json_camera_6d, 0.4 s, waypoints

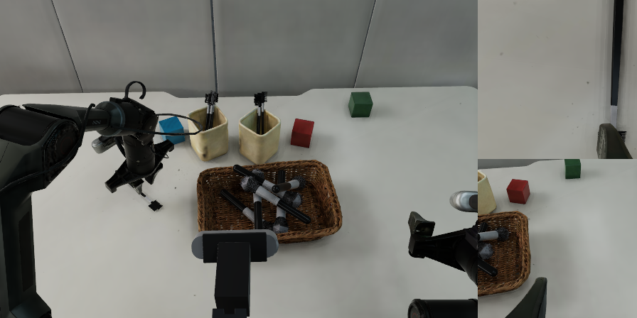R 310 93 645, 2 -31 95, 100 7 0, 101. L -212 52 982, -12 56 82, 69 -55 48, 26. Camera 834, 0 -66 -75
{"right": {"position": [0.310, 0.093, 0.645], "rotation": [0.067, -0.947, -0.314, 0.998, 0.069, 0.005], "gripper": 0.101}, "left": {"position": [-0.212, 0.052, 0.982], "rotation": [-0.716, -0.619, 0.321, 0.687, -0.545, 0.481], "gripper": 0.026}}

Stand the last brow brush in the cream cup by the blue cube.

{"right": {"position": [0.296, 0.072, 0.646], "rotation": [0.004, -0.956, -0.292, 0.998, -0.012, 0.055], "gripper": 0.050}, "left": {"position": [-0.216, 0.066, 1.002], "rotation": [-0.715, -0.622, 0.320, 0.688, -0.543, 0.482], "gripper": 0.025}}
